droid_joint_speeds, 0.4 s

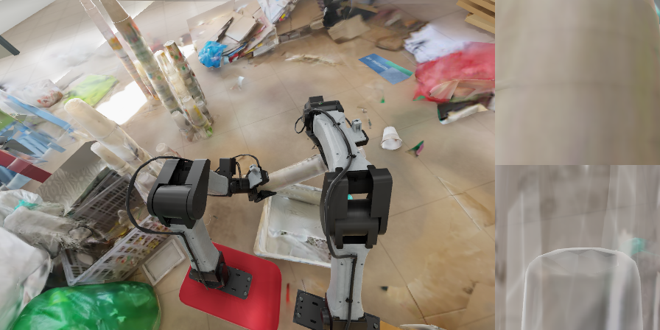R joints 17 130 115 -74 29 80, 452 -118 346, 16 -45 -88, -90 -43 5, 98. L joints 11 113 39 13 60 58, 344 92 247, 40 -80 -44, -89 -45 1, 65. Camera 57 -28 948, 43 29 -86, 29 -94 -17

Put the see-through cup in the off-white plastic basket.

[-0.04, 0.02, -0.10, 0.14, -0.02, -0.05, 0.00, 0.00, 0.00, 0.00, 0.00, 0.00, -0.01, 0.75]
